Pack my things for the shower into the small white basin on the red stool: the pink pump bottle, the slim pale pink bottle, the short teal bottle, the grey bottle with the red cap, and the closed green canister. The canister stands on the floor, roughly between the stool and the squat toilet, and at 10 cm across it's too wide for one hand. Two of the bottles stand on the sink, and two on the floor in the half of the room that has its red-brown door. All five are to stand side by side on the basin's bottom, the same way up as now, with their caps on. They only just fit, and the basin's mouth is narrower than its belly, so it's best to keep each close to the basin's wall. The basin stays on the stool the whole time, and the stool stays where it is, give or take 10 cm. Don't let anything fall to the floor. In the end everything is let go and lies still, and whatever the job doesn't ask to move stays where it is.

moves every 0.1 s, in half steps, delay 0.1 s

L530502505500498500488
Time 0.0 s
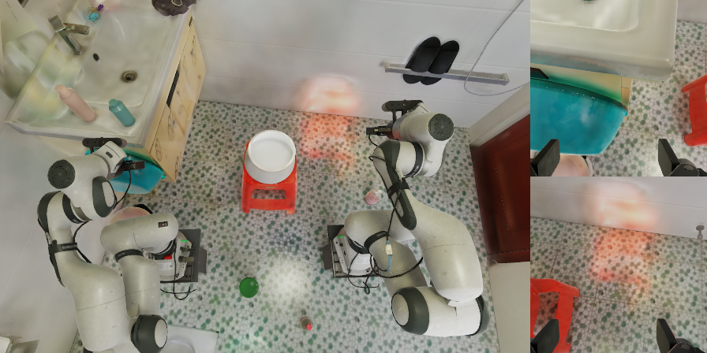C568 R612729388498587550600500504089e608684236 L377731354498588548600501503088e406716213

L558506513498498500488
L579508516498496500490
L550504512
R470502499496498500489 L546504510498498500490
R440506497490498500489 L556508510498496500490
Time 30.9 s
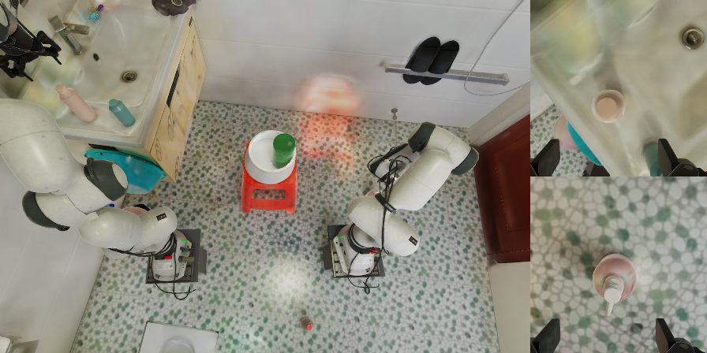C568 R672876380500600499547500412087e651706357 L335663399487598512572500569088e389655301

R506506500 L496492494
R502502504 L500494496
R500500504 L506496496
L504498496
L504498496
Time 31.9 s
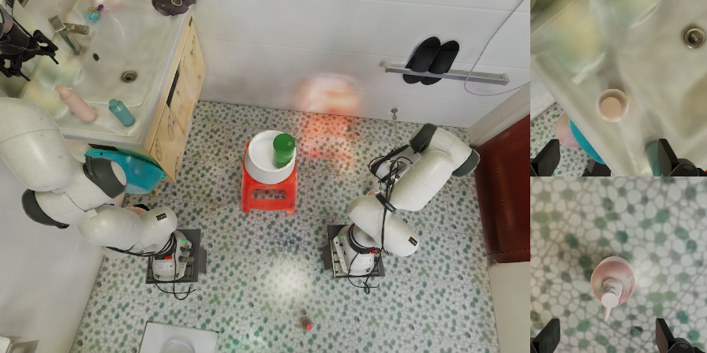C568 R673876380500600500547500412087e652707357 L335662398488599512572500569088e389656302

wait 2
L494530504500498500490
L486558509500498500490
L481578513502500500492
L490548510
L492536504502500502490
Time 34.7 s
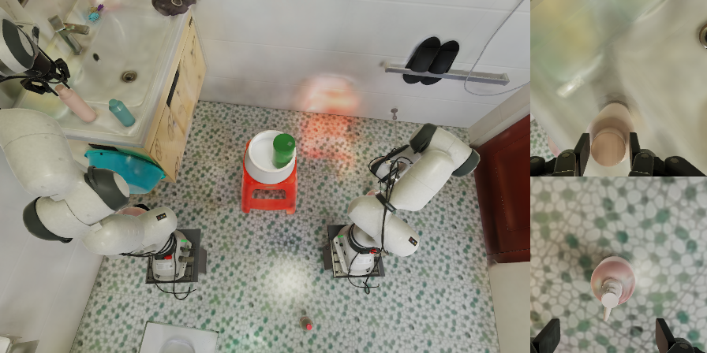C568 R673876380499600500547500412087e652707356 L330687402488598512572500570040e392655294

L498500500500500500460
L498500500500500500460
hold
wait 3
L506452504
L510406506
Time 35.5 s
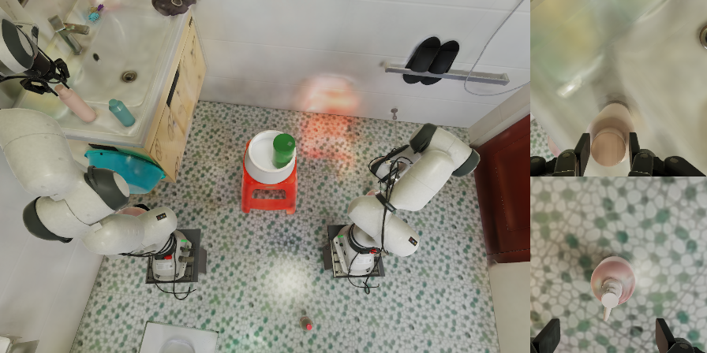C568 R673876380499600500547500412087e652707356 L329685402488598512572500570039e392655296

L535408520500502500490
L557454531498504500490
L566490543498506500490
L539490526
L537486518
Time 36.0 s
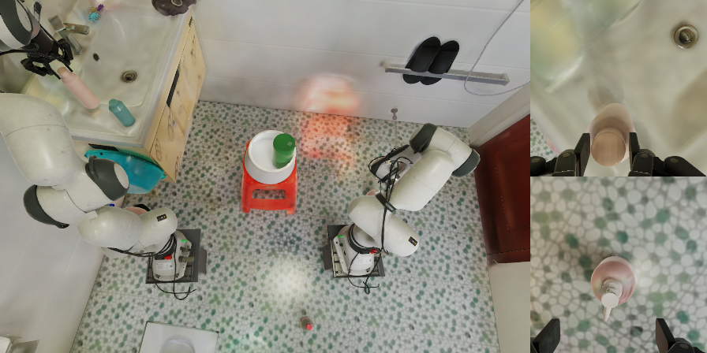C568 R673876380499600500547500412087e652707357 L341673410488599512574500567039e390656303

L549494524502502500490
L570498539502506500490
L547496528
L539494524500502500490
L551494528500504500490
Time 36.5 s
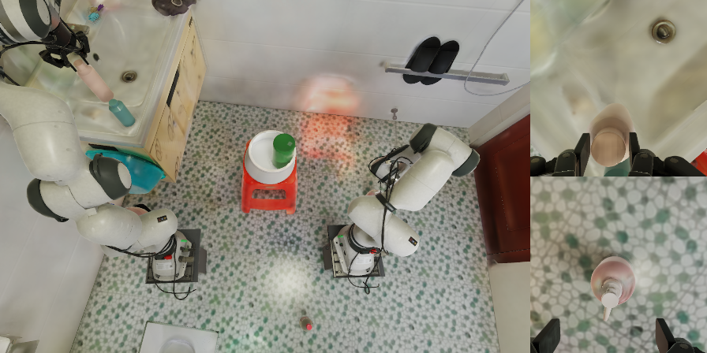C568 R673876380499600500547500412087e652707357 L352672416489599513576500565039e390656306

L572496539
L547496526500502502490
L539494522500504502490
L551494526
L571498535500506500490
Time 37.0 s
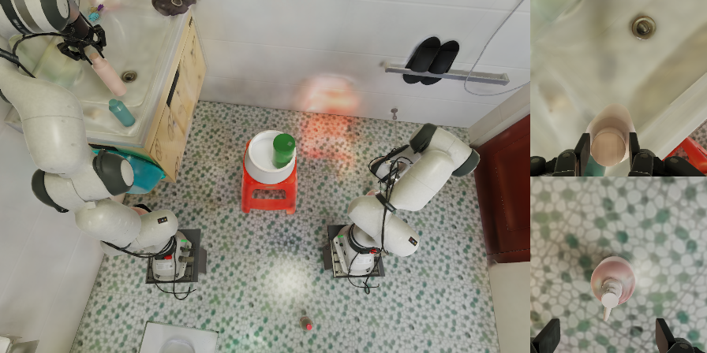C568 R673876380499600500547500412087e652707357 L366672424489599513578500563039e391657311

L549498526
L541496520
L553496520502504500490
L575502527502506502490
L549502520
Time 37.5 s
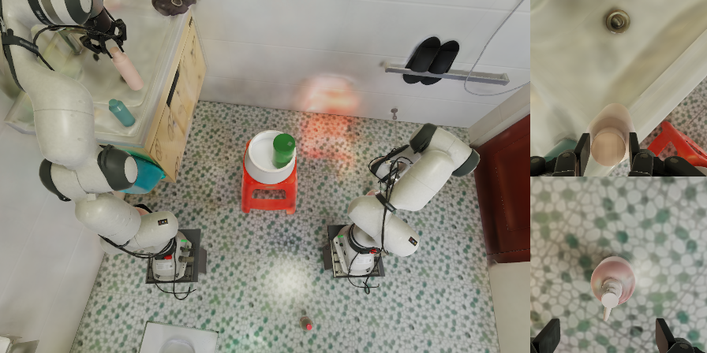C568 R673876380499600500547500412087e652707357 L382673431490599514581500559039e392659317

L543500518500502500490
L553500518500504500490
L577506521500506500490
L553504514
L546504510502502500490
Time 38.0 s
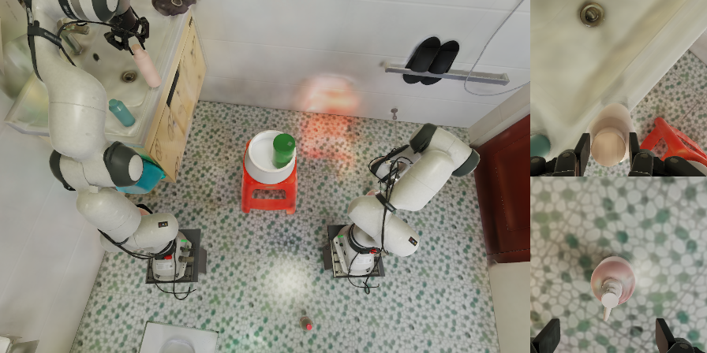C568 R673876380499600500547500412087e652707357 L395676436490599513582501557039e394661322

L554504510502504500490
L579512514
L554508510500504500490
L546506508
L554508504502504500490
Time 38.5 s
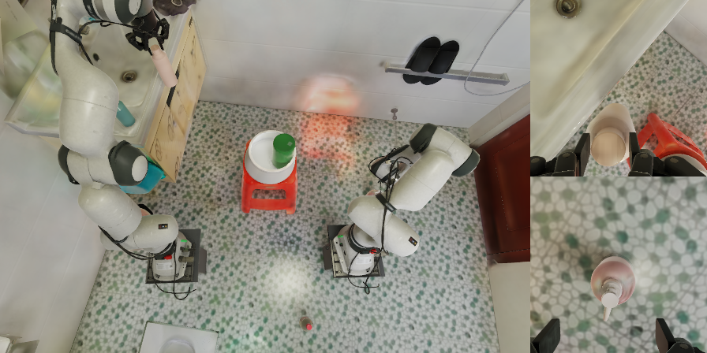C568 R673876380499600500547500412087e652707357 L407678438491599514584500554039e397662324

L580516504502506500490
L556510504
L542510502500502500490
L552514500500504500490
L578520497502506500490
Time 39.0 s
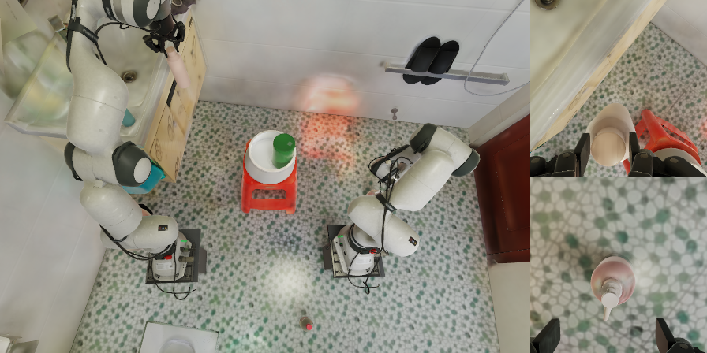C568 R673876380499600500547500412087e652707357 L423683439492599514586500551039e399662325

L556514498
L544512496502502502490
L550514492500504500490
L574522491
L552516494502502500490
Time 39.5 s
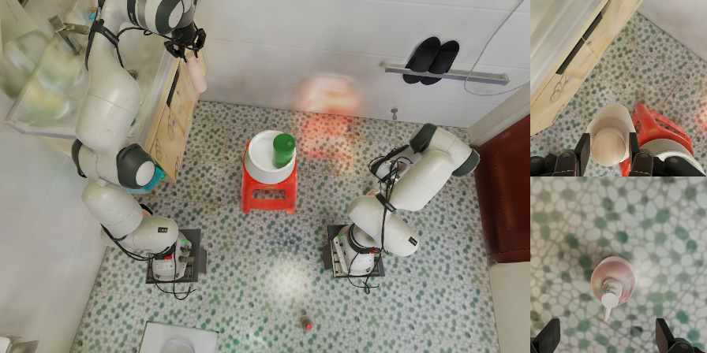C568 R673876380499600500547500412087e652707357 L439688437492599514588500548039e403663326

L544512496502504502490
L554514494
L574522491502506500490
L554518496
L542514496502504500490
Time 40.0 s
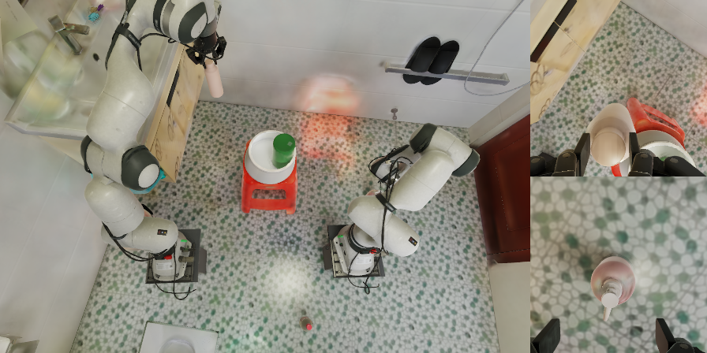C568 R673876380499600500547500412087e652707357 L453694436492599515590500544039e406664327

L552514494
L576522491500504500490
L554514496
L544510498502504500490
L550510494
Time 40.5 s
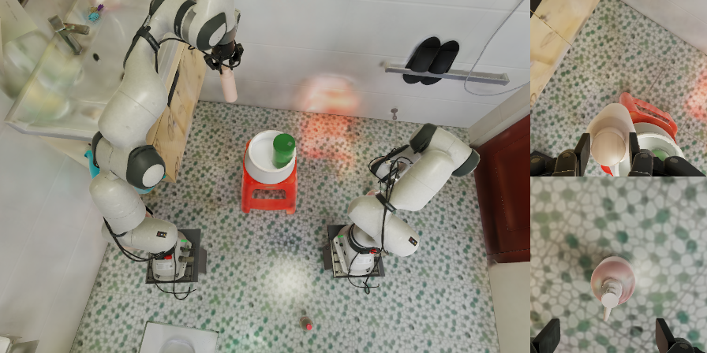C568 R673876380499600500547500412087e652707357 L465698436493599515591500542039e410666330

L577522487502506500490
L556516494
L546512500500504500490
L550510496
L575520489502506500490
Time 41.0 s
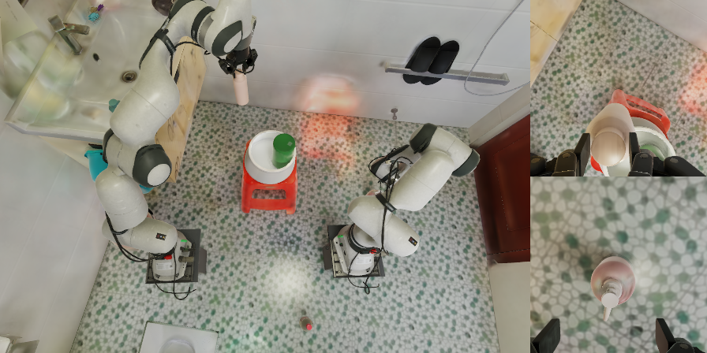C568 R673876380499600500547500412087e652707357 L480704434493599515592500538039e415670333

L554516492
L544508496502502500490
L552510494500504500490
L576522491
L556518492
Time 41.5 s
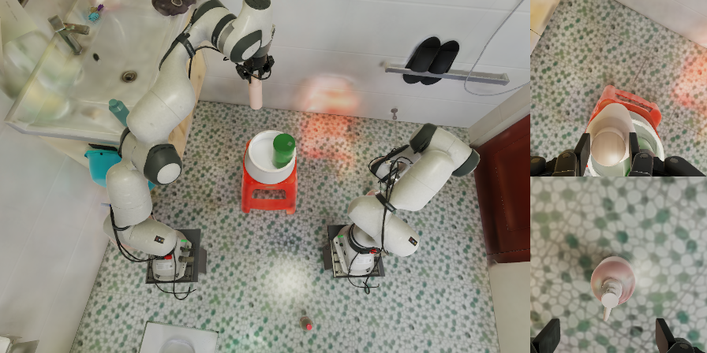C568 R673876380499600500547500412087e652707357 L496710432494599516594500535039e422675337

L542510496502504500490
L548508494
L573522489500506500490
L556520492
L538524496
